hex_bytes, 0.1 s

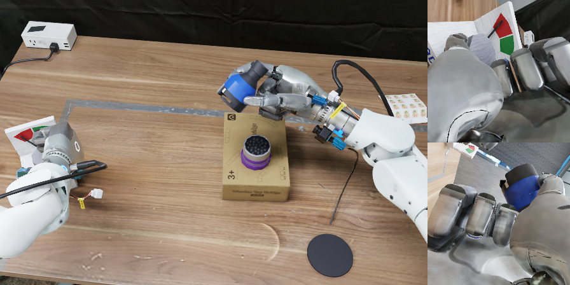R 52 565 540, -92 -8 -39, 39 -15 -91, 54, tips -47 -135 234, -45 -201 235, -13 -144 130, 6 -146 130, 25 -150 123. L -365 757 534, -80 50 34, 38 -2 93, 48, tips -40 136 237, -41 193 237, -12 143 138, 9 144 134, 28 149 125. Camera 849, 0 80 60, 100 0 0

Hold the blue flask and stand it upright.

800800800800800800E088008008008008008008008008008008008008008008007F780980980080A800FFF800800800800800800800800800800800800800800800
